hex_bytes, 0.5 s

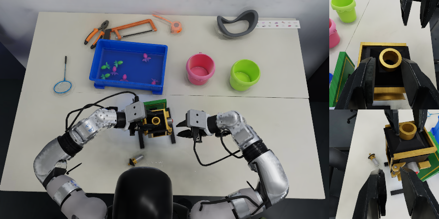R 54 824 238, -83 56 0, -1 0 100, 24. L -28 827 269, 86 49 14, 17 -1 -99, 30. Camera 1079, 1 94 35, 100 -1 0

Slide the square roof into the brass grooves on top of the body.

800800800800800800B2C8047FF804800800800A5A
